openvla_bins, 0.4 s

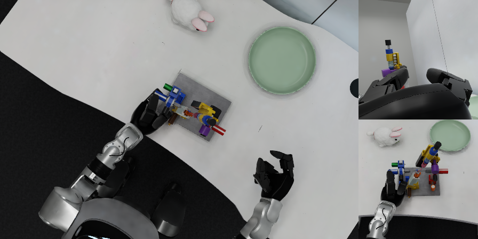R 225 95 1217, -45 -82 -35, 82 -53 21, 29, tips -10 56 134, -11 93 132, -47 33 64. L -55 -65 1263, 47 -61 -64, 27 -59 76, 15, tips 4 70 123, 6 93 129, 44 39 55. Camera 1392, 0 -7 -100

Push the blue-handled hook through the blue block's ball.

128 128 128 128 128 128 95 128 128 128 128 128 128 128 128 128 125 126 128 128 128 129 94 128 128 128 128 128 128 128 128 128
